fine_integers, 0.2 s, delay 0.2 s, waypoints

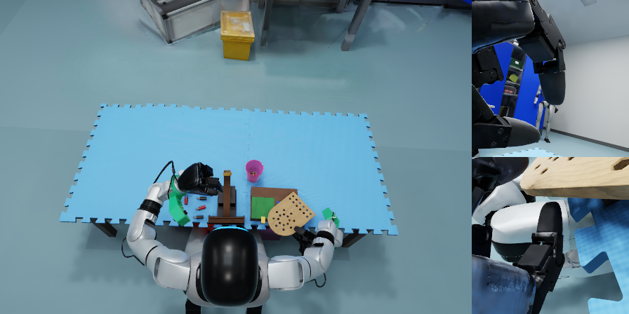R 203 -244 35, 36 93 0, 0 0 -100, 34, tips 5 66 126, 2 109 120, -42 46 51. L 260 39 261, -2 -83 -55, 8 55 -83, 27, tips -5 -71 128, -6 -105 123, -46 -48 60. Camera -132 -2 1105, 52 -1 -85, 1 -100 2
20349,-24399,3519,-15518,2848,-2859,3444,538,6570,12614,165,10919,11998,-4222,4605,5086,25976,3943,26141,1344,27480,-14767,2674,-510,-7115,12803,-611,-10473,12316,-4616,-4796,5997

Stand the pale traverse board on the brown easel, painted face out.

20738,-23594,3519,-15510,2736,-2915,3106,528,6520,12624,155,10958,12006,-4222,4605,5085,25962,4029,26149,1339,27416,-14635,3285,-494,-7207,12781,-587,-10382,12290,-4615,-4796,5996
